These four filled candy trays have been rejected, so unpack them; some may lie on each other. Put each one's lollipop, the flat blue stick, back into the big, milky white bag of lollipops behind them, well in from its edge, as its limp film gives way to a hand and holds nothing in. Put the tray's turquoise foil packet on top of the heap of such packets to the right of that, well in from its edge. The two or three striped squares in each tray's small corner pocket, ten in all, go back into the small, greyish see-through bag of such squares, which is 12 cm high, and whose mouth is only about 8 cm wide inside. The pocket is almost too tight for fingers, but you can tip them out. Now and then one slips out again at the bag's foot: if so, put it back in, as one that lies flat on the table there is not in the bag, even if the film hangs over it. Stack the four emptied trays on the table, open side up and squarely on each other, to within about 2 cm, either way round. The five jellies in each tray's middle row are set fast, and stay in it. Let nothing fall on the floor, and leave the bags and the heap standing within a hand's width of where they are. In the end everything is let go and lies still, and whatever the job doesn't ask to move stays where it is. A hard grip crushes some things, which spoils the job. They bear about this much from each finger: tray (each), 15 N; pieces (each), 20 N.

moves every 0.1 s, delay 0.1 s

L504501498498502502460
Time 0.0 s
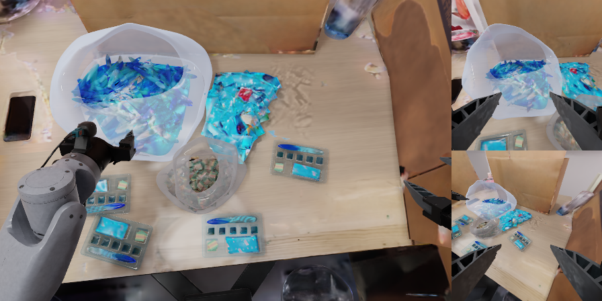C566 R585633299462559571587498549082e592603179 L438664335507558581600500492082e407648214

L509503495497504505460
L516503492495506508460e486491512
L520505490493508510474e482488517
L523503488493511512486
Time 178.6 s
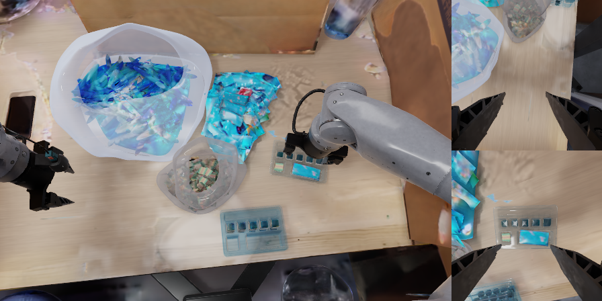C566 R553696330498600505597503477082e601606269 L414675305523597504518500402070e392554252

R504509496498499500500
R504509496497499499500
R503508497
R501505498
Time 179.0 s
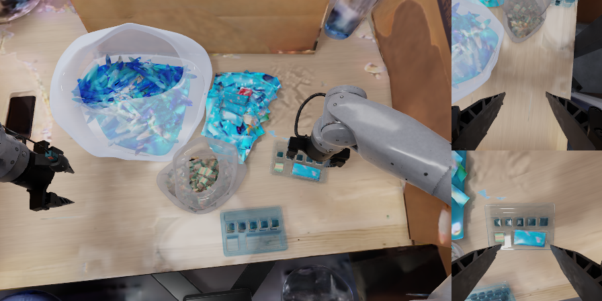C566 R555699329499600503598502478082e601607269 L414675305523597504518500402070e392554252

R501505498
R501506498
R502507497499499500500
R502506498
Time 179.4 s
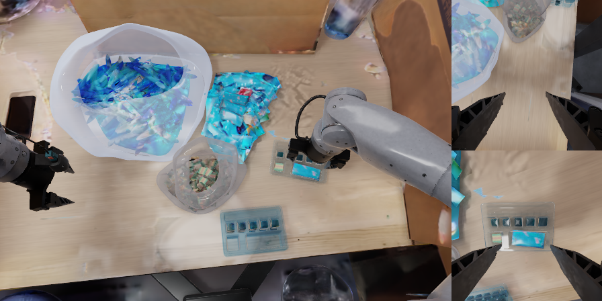C566 R556701329499600503598501478082e601607269 L414675305523597504518500402070e392554252

R501506498
R500505498
R500505497499499500500e498498503
R500505498e498497504
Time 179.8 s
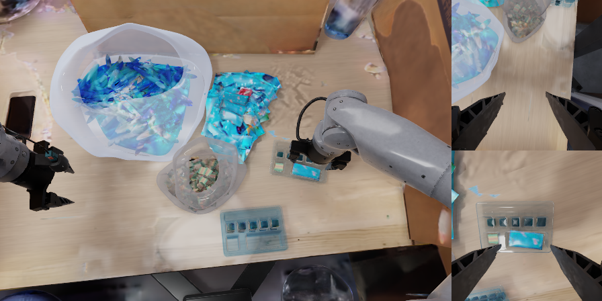C566 R556703328499600502598501479082e601607269 L414675305523597504518500402070e392554252

R501503500
R500502501
R501503500
R501503499499500500500
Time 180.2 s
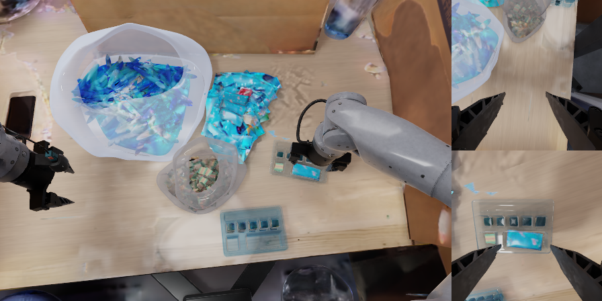C566 R557704328500600502598501479082e600607269 L414675305523597504518500402070e392554252

R501504498
R500504498
R500504498
R500505498499499500500
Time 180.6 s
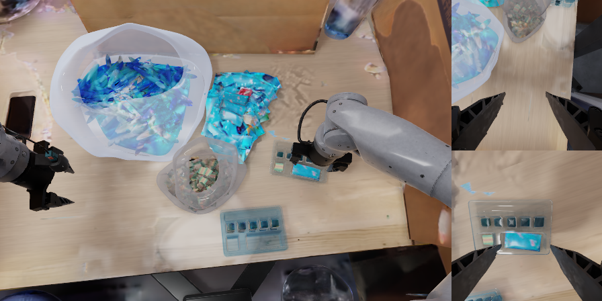C566 R558705328500600501598500479082e600607269 L414675305523597504518500402070e392554252

R500504498
R499503498
R498502499
R498502499
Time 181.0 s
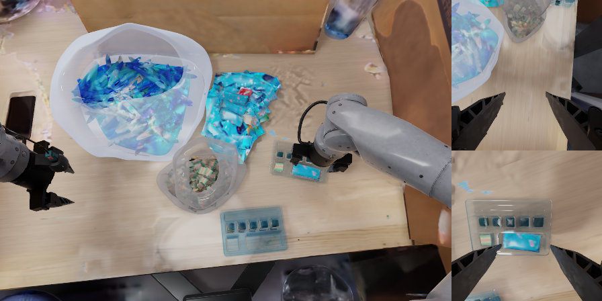C566 R558706328500600501598500480082e600607269 L414675305523597504518500402070e392554252

R499501499
R499501499
hold
R499502500
R498503500
R499503501
R499503502
R499502501
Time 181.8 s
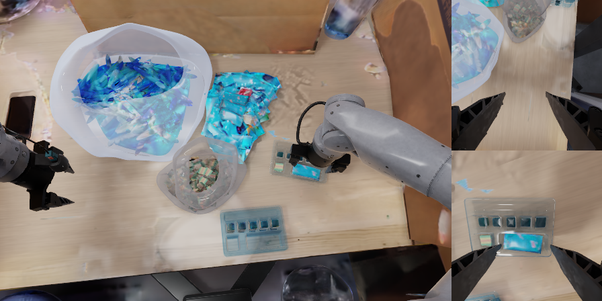C566 R558707328500600500598500480082e600608270 L414675305523597504518500402070e392554252

R498502501
R499503501
R499503502
R499503502
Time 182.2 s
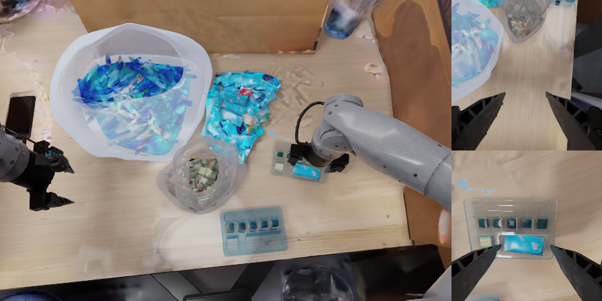C566 R557708328500600500598500480082e599608271 L414675305523597504518500402070e392554252

R498502501
R499502500
R500503501
R500504501
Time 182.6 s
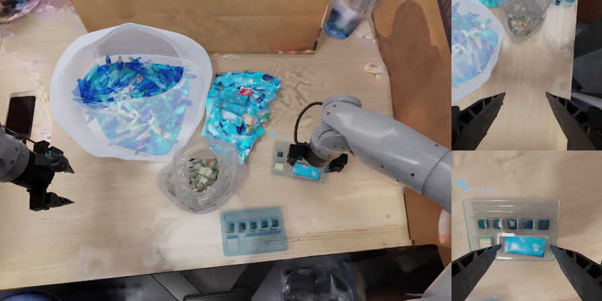C566 R557709329500600500598500480082e598609271 L414675305523597504518500402070e392554252

R500503500
R500503500
R500503500
R500503500
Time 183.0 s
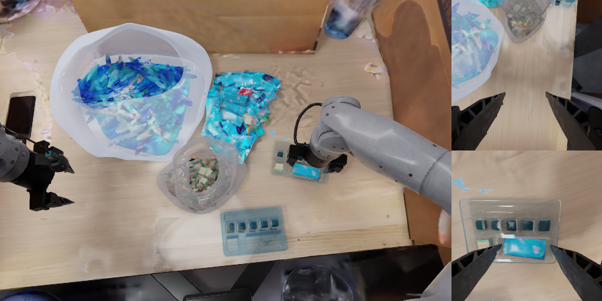C566 R557710329500600500598500480082e598609271 L414675305523597504518500402070e392554252

R500502500
R500502500
R500503501
R500503501
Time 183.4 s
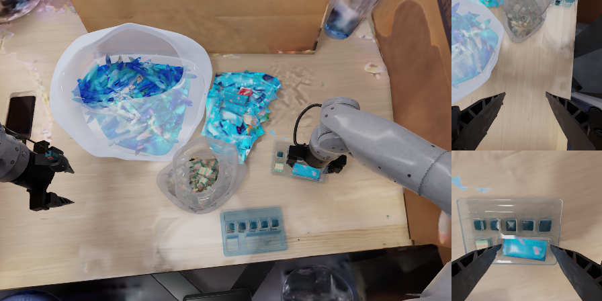C566 R557711329500600500598500480082e598610271 L414675305523597504518500402070e392554252

R500502500
R500500500
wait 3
R500500500500500500495
R500500500500500500495
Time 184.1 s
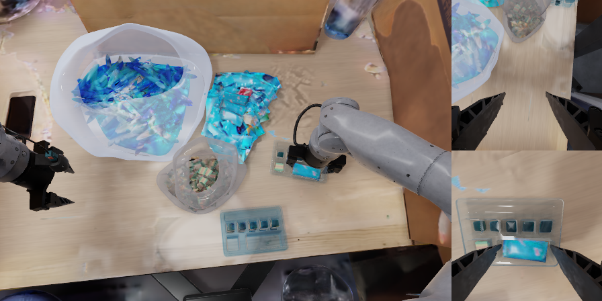C566 R557711329500600500598500480081e597610272 L414675305523597504518500402070e392554252

R500500500500500500492
R499500500500500500492
R499500500500500500492
R500500500500500500492
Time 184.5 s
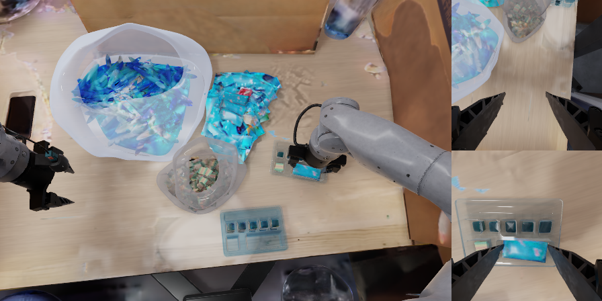C566 R557711329500600501598500480073e597610272 L414675305523597504518500402070e392554252

R500500500500500500495
R500500500500500500495
R500500500500500500506
R500494500
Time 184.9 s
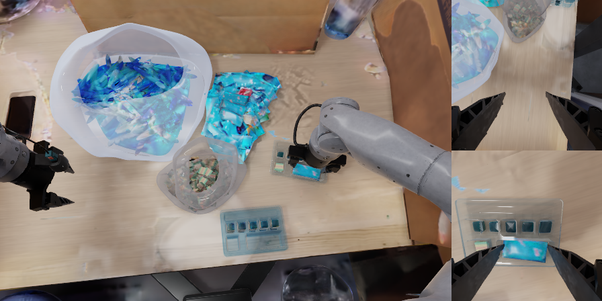C566 R557711329500600501598500480072e598610272 L414675305523597504518500402070e392554252

R499488501
R497480508502499500500
R494475514503498500500
R490473517504498500500
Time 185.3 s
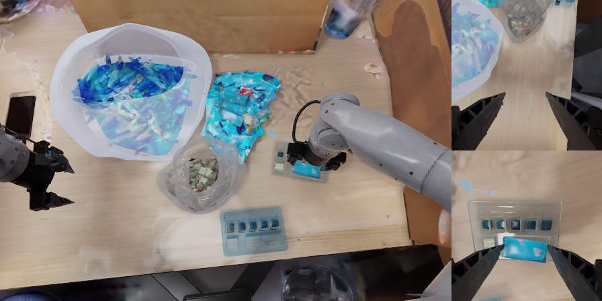C566 R555707330500600501598500481072e598609272 L414675305523597504518500402070e392554252

R487473519504498500500
R487480517504497500500
R489487515504497500500
R492491512503498500500
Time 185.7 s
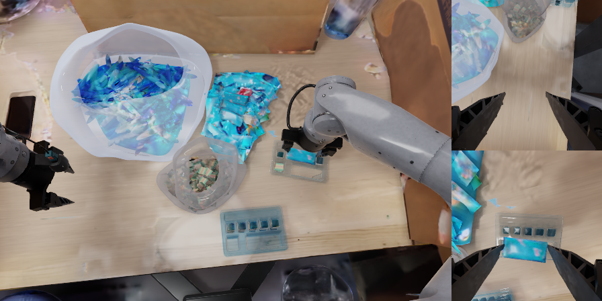C566 R551698336500600505599501484072e597607274 L414675305523597504518500402070e392554252

R492491512503498500500
R495492511503498500500
R494494511503498500500
R492496513503498500500
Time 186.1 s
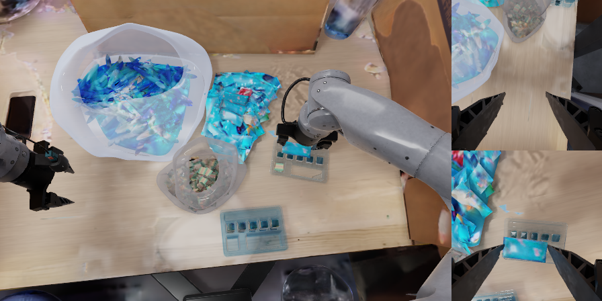C566 R548696339499600509599502487072e595607276 L414675305523597504518500402070e392554252

R490496514504498500500
R490496514504498500500
R492497511503498500500
R492497512503498500500
